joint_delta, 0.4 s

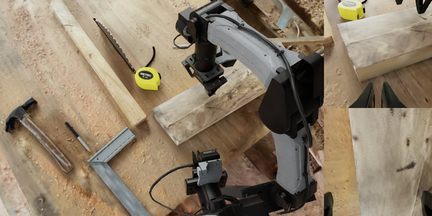R joints 19 132 117 -87 -1 91, 375 -178 76, -20 -5 -98, -93 -31 20, 89. L joints -89 121 83 -45 -63 -82, 158 -91 93, 89 -4 -45, -4 -100 -1, 11. Camera 106 19 701, 33 -8 -94, -24 -97 0

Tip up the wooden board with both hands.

R551488521469491565509 L500500500500500500499
